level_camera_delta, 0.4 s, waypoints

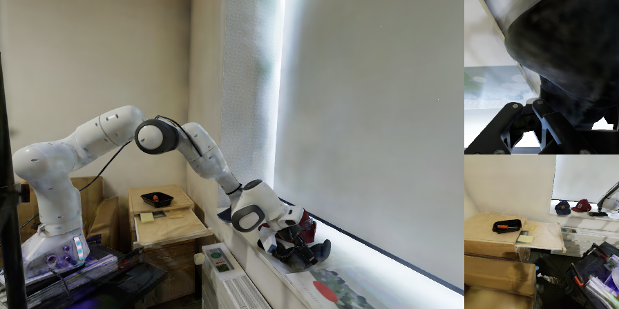R 287 458 769, 63 78 4, -7 0 100, 55. Camera 555, 0 12 99, 100 -2 0

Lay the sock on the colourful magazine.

R510404440500500501460
